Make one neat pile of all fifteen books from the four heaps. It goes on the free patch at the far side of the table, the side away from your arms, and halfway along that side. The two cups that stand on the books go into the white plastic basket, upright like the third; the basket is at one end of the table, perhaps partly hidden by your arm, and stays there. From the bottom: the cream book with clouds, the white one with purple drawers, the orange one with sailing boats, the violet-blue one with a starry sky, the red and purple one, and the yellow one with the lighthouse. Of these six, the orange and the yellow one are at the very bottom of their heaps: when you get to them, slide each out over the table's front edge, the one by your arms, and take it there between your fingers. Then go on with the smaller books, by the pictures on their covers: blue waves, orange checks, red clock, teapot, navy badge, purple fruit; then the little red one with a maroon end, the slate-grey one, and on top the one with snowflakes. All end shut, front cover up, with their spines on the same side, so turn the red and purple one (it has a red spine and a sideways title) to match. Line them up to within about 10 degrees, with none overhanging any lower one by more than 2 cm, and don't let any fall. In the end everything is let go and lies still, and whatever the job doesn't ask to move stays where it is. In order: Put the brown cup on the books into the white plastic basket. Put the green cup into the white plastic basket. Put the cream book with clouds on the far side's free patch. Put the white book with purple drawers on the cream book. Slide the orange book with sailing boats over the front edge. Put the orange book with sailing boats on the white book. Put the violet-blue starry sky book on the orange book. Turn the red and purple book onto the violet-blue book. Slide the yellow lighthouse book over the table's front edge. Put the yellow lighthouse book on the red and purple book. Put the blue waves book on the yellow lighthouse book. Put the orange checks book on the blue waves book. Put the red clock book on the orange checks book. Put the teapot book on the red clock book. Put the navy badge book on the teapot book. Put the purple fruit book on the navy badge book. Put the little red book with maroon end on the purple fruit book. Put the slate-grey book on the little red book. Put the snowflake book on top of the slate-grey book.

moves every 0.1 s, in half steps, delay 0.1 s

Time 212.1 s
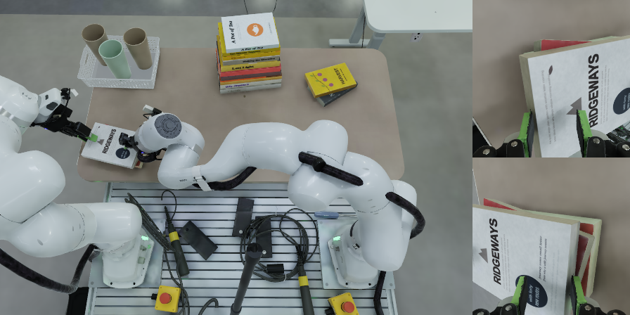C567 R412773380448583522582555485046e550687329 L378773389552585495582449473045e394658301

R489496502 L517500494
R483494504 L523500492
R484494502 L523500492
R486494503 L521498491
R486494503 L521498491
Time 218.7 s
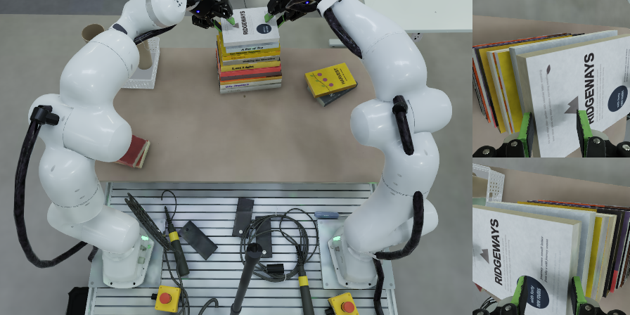C567 R532722473442581506581556518046e597674353 L496721469555581519583444501046e419667344

R475508497500498506500 L525508497
R477508498500498506500 L526506499
R475506497500498506500 L527506498
R477506498 L527506498
R475504497 L525504497
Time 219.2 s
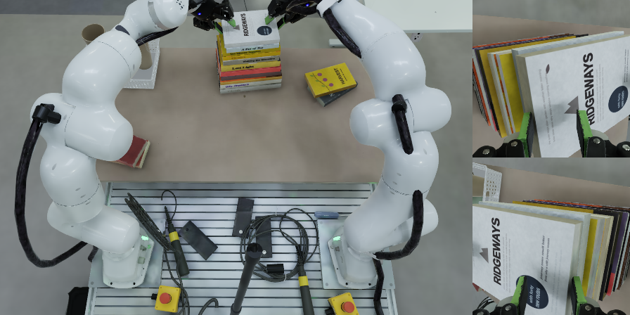C567 R532725474442581505581556519046e597674354 L497724470555581519583444502046e419667345

R474502496 L523504496
R474502496 L523504496
R474500496 L523502496
R474500496 L523502496
R474500496 L523502496
R474500496 L523502496
R474500496 L523502496
R474500496 L523502496
R474500496 L523502496
R474500496 L523502496
R474500496 L523502496
R474500496 L523502496
R474502496 L523502496
R487502499 L508504495
R504504501 L495506496
R514490503 L485492494
R526476506 L475476497
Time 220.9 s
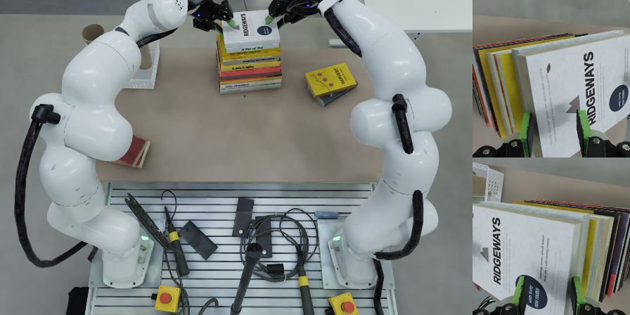C567 R533725474441580505579558519046e598674354 L496725469556581519582443501045e419667344

R529450503502498501500 L492446493503498499500
R529440498 L514438491504498501500
R543462493504498500500 L548462487505496504500
R557488490507496498500 L562488485504494506500
R566506489509496499500 L567504487507494505500
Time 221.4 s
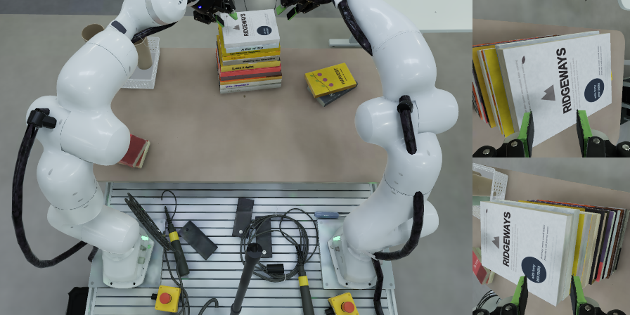C567 R544715474441581506579556522046e601672352 L502715467554581523583444501045e419666342

R561502492508496501500 L566502489507494505500
R557498490508496501500 L563500488507494505500
R559502491508496501500 L565498489506494507500
R560502489508496501500 L567498487507492505500
R559500491508496501500 L566498489507492505500
